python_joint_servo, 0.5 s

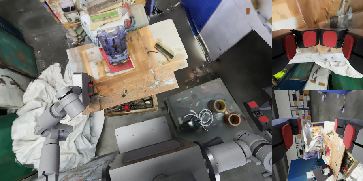R joints -158 55 -65 -114 -8 -117 -53, 183 -504 331, 95 1 -32, -32 -1 -95, 106. L joints -146 -84 144 -104 -43 120 35, 497 261 -10, 23 -1 -97, -93 29 -22, 0. Camera 235 27 1001, 17 -4 -98, -25 -97 0
right.servo_j([-2.749, 0.951, -1.140, -1.988, -0.137, -2.048, -0.921])
right.gripper.move(0.106)
left.servo_j([-2.541, -1.470, 2.511, -1.820, -0.751, 2.087, 0.612])
left.gripper.move(0.000)

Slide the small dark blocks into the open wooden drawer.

left.servo_j([-2.551, -1.587, 2.579, -1.782, -0.724, 2.101, 0.513])
